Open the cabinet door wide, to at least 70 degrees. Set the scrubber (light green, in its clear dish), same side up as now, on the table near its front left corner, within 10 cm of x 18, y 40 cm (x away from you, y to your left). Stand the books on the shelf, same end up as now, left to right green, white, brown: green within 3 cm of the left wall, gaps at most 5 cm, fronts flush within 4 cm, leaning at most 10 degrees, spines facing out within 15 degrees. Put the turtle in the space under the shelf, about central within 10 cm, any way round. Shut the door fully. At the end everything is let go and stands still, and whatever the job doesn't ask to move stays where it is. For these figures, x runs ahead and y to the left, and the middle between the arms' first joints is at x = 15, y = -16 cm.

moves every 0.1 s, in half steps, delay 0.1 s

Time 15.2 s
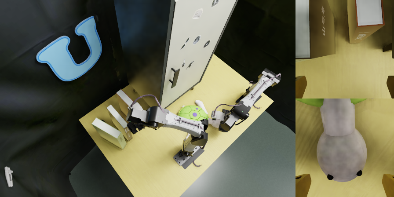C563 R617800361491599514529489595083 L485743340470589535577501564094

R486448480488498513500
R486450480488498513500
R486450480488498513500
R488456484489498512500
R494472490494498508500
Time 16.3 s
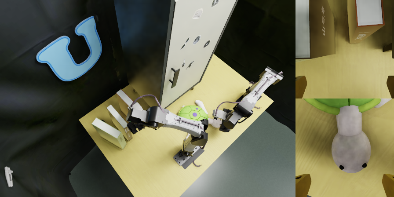C563 R615794358484598508528497596083 L485743340470589535577501564094

R402394503481484551500
R390372513479484558500
R394368520484484558500
R399374524489484557500
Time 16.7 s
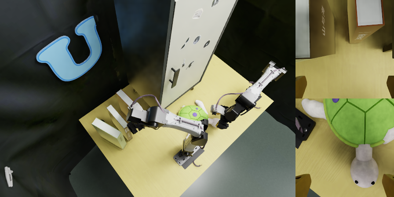C563 R601778357459591494522517596083 L485743340470589535577501564094

R402374524491484557500
R403374525494484558500
R407370527497482558460
R412370526500482558460
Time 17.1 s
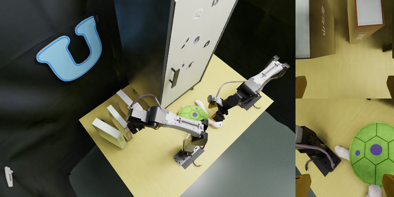C563 R582754360429568481507533594064 L485743340470589535577501564094

R416368525504482560470
R418368521505480561489
R420370521509482563494
R423370521512482563500
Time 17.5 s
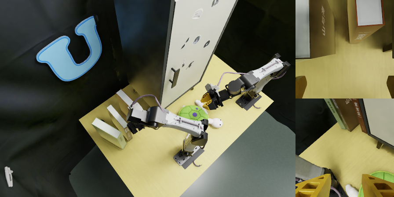C563 R566730365410536477490535593034 L485743340470589535577501564094

R425380520517484562500
R419392517519486562500
R420416514525488557500
R420432511527492553500
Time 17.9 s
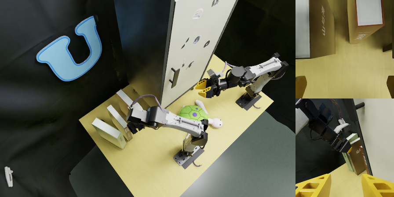C563 R555705370403498476476526593034 L485743340470589535577501564094

R427444510528494547500
R434452509525496544500
R444466509523498539500
R450476506520498533500
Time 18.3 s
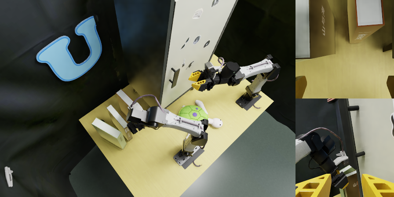C563 R545691374407472476472512595034 L485743340470589535577501564094

R454488505519498526500
R457494502517498520500
R464504502515498514500
R469512500512498511500
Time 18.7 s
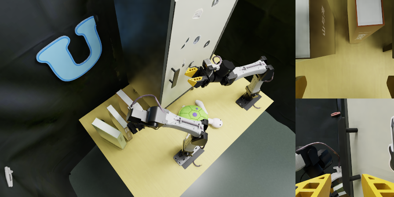C563 R541686375411462475472503596034 L485743340470589535577501564094

R476516500511498506500
R477520498510498502500
R480520499508498501500
R480520499507498499500
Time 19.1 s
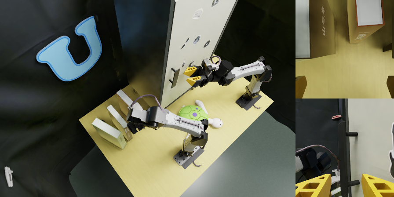C563 R540685375412459475472501596034 L485743340470589535577501564094

R480524499507498499500
R480524499507498499500
R482522497507498499500
R487516498
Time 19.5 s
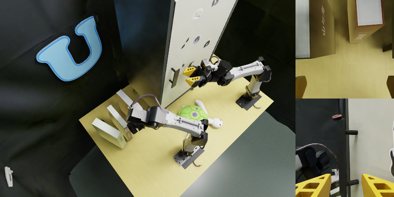C563 R538688375412461473471499596034 L485743340470589535577501564094

R496504498
R503496500
R504494502
R501496502
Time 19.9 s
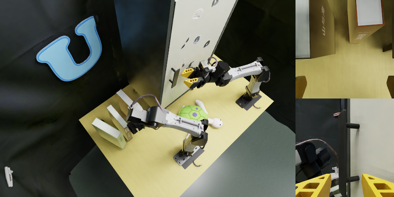C563 R537689375412461472470498595034 L485743340470589535577501564094

R501496502
R503496503
R501498502
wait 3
R485490497497504503500
R468482493495508507500
R453486485495508507500
R442502479497508503500
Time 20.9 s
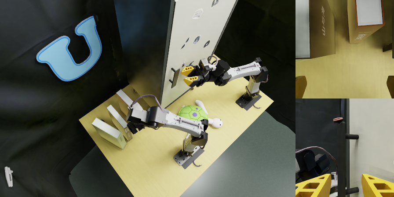C563 R535683375415455474472498596034 L485743340470589535577501564094

R441512471499508498500
R442516473499508496500
R449518478499508496500
R455520481499506496500
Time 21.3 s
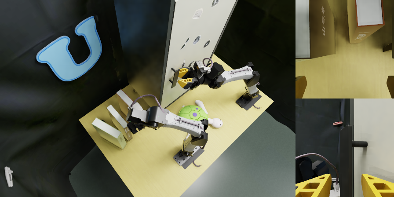C563 R528681369416452474472497596034 L485743340470589535577501564094

R464520486499506496500
R472522489499506496500
R479524494498506494495
R480526496499506493495
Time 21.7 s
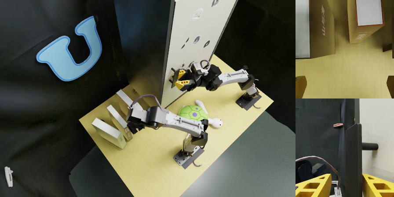C563 R525680368417450475473497596033 L485743340470589535577501564094

R482526497499506493500
R483524496501504492500
R483524496501504492500
R483526496499504493500
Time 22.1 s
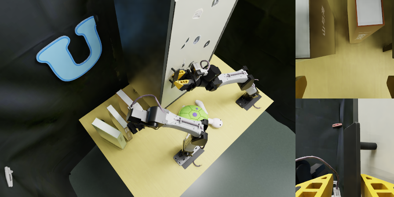C563 R525680368416451476473498596029 L485743340470589535577501564094

R506520479499494496500
R528514462499484498500
R554510446500476497500
R589484434498466501500
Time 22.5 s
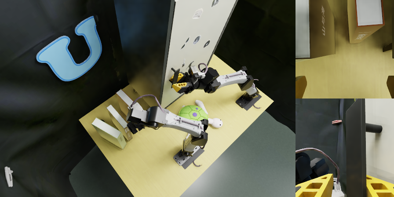C563 R524687366415453476473498596029 L485743340470589535577501564094

R615472419500458503500
R630468409500450506500
R643468412500446506500
R650468416500446506500
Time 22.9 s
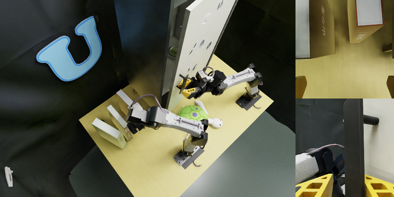C563 R535687358418454465461499592029 L485743340470589535577501564094

R657470425501444504500
R664470433501442504500
R673470444500442506500
R677472451500442506500
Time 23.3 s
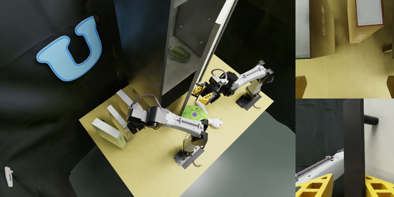C563 R556687347428455446440499580029 L485743340470589535577501564094

R680472464498442504500 L550510497493498501500
R682472475497442505500 L601522492484496503500
R682474488497442505500 L651530492479504510500
R683476498498442504500 L669528494479512515500
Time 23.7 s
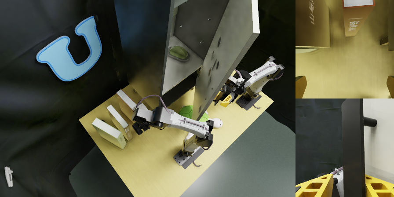C563 R578686343442455432423500564029 L499747340471591530578504563094

R681478511498442504500 L664542501480528517464
R680482519498440504500 L653554506479540515464
R677488528500440503500 L637562512479554513483
R674492537503440503500 L622560513481562511500
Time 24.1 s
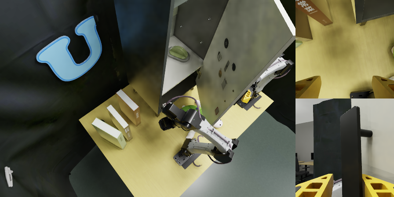C563 R600684346460453421411500545029 L529753343470590532591517537059

R668494548503442503500 L607562517482566510500
R660498555504444505500 L599558517485568510500
R641506553506450500500 L592554518489568512500
R620514547509456498500 L589550521492568512500
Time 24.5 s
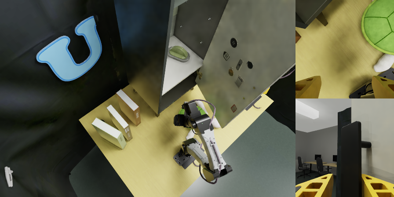C563 R622680356481449416403495525029 L550764346484592536597521488059

R592522537510464494500 L589548521497570515500
R570526529512470490500 L591546520502570517500
R548528519511478488500 L592546515507570520500
R535528513511482488500 L592548515510570523500
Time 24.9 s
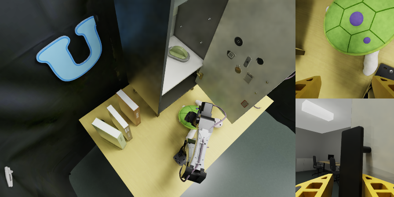C563 R632680362492450414401493513029 L568772350497592540578527444059

R524524506508488491500 L590550512515570529500
R518522503506490492500 L587554509520568536500
R517518501505492493500 L582556506527566540500
R515516503505494496500 L575556507531562542500
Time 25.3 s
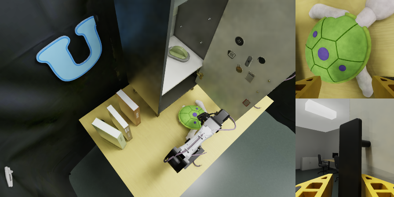C563 R633682362493452412401496510029 L586781350506588547542541419059

R514514501505496496500 L560556509535554544500
R514514501505496496500 L550556512539550546500
R511510501 L533550517539538543500
R510508499 L521542521537530540500
